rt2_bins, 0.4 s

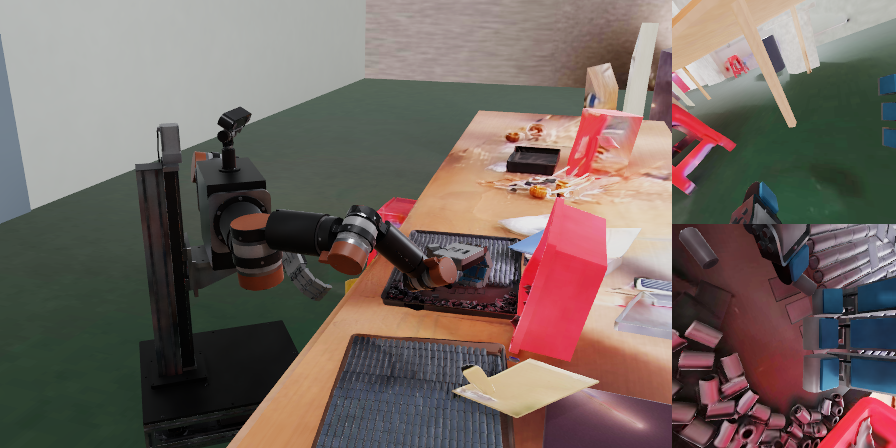R 671 -445 23, 10 2 -99, -99 9 -10, 5, tips -99 -70 133, -90 -97 126, -54 -94 103, -29 -110 99. L 458 434 -301, 88 28 -38, 27 -96 -7, 144, tips -104 36 147, -157 204 127, -126 221 126, -95 234 127. Base. Head -33 30. Camera -205 -1997 854, 28 90 -34, 95 -30 0

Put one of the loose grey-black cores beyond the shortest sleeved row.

0 128 128 128 128 128 127 230 128 128 128 128 128 128 122 117 140 122 117 141 128 128 128 128 128 128 2 128 128 128 128 128 128 128 128 128 128 128 128 128 128 128 128 128
